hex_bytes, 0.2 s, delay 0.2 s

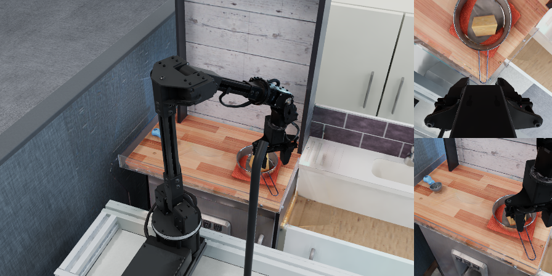R 140 660 755, -1 100 1, 97 0 25, 40. Camera 767, 0 62 78, 100 1 0

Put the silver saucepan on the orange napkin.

7FB7FF80480080080032D
